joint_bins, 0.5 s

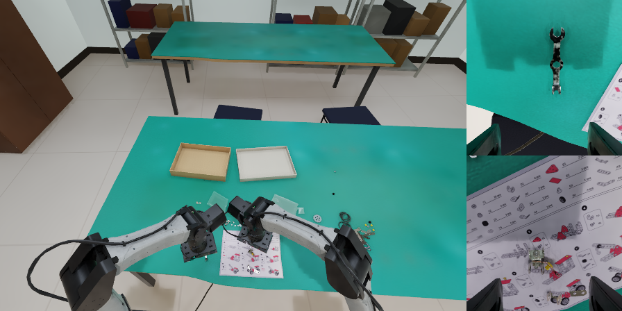R joints 52 124 101 -69 0 75, 252 -38 63, -1 -2 -100, -39 -92 3, 62. L joints -45 98 68 -62 0 -65, 205 150 77, -2 1 -100, 33 -94 -1, 62. Camera -46 25 883, 66 3 -75, 5 -100 0

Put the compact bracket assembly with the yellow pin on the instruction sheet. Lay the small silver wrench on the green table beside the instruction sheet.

128 128 129 128 128 128 161 128 128 128 128 128 128 161
